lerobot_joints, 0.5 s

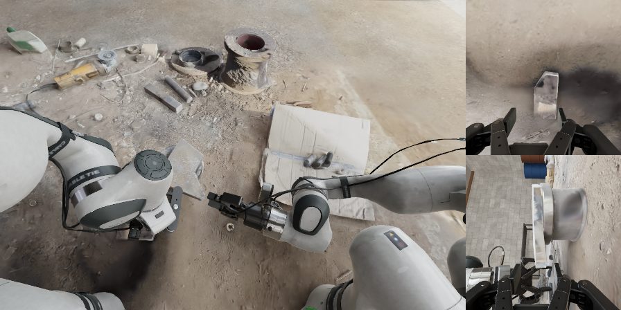R joints 109 -81 -128 -155 100 149 -129, 303 22 97, 38 93 0, 3 -1 -100, 54. L joints -14 -11 -12 -174 35 150 35, 248 241 67, 2 34 -94, -100 6 0, 67. Camera -5 -1 769, 58 -6 -81, -4 -100 5
{"right_j1.pos": 109.3, "right_j2.pos": -80.6, "right_j3.pos": -128.3, "right_j4.pos": -154.8, "right_j5.pos": 99.5, "right_j6.pos": 148.9, "right_j7.pos": -129.5, "right_grip.pos": 60, "left_j1.pos": -13.7, "left_j2.pos": -11.5, "left_j3.pos": -11.5, "left_j4.pos": -173.8, "left_j5.pos": 35.3, "left_j6.pos": 150.3, "left_j7.pos": 35.1, "left_grip.pos": 75}

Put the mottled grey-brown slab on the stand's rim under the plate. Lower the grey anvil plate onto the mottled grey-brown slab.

{"right_j1.pos": 115.4, "right_j2.pos": -82.5, "right_j3.pos": -126.2, "right_j4.pos": -150.2, "right_j5.pos": 105.0, "right_j6.pos": 147.5, "right_j7.pos": -131.7, "right_grip.pos": 60, "left_j1.pos": -5.8, "left_j2.pos": -3.3, "left_j3.pos": -11.6, "left_j4.pos": -174.0, "left_j5.pos": 54.1, "left_j6.pos": 156.6, "left_j7.pos": 23.7, "left_grip.pos": 75}
